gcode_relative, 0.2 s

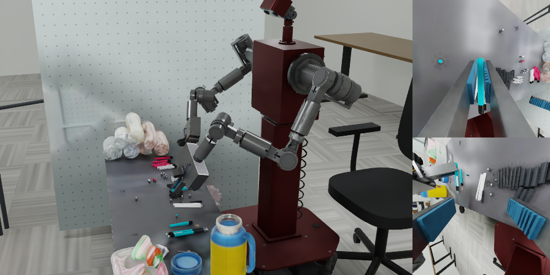R 422 42 125, 25 66 -71, 0 -73 -69, 74. L 521 189 96, 34 -45 -83, 0 -88 48, 9. Camera 945 1682 855, -32 -88 -34, -94 34 0

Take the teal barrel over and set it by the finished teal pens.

T1 G91 G1 X-7.9 Y-30.2 Z8.5 A-6.0 B0.0 C0.0 S73.9
T2 G91 G1 X16.2 Y33.4 Z-7.7 A11.0 B-0.1 C0.0 S0.0
